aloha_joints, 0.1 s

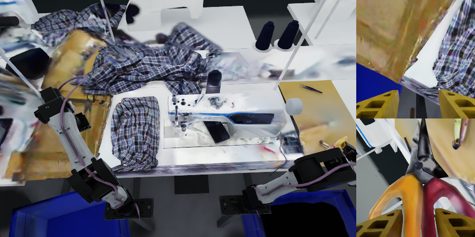R joints -84 110 67 -6 -61 70, 194 -663 138, 90 -22 -36, -22 48 -85, 31. L joints 34 85 95 -80 1 3, 258 421 260, 28 17 -95, 51 -86 0, 40. Camera -174 21 976, 55 0 -84, -3 -100 -2
[0.588, 1.492, 1.657, -1.401, 0.017, 0.060, 0.42, -1.461, 1.912, 1.177, -0.111, -1.059, 1.218, 0.33]

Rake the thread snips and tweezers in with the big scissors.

[0.588, 1.492, 1.657, -1.401, 0.017, 0.060, 0.41, -1.467, 1.880, 1.193, -0.112, -1.031, 1.224, 0.00]
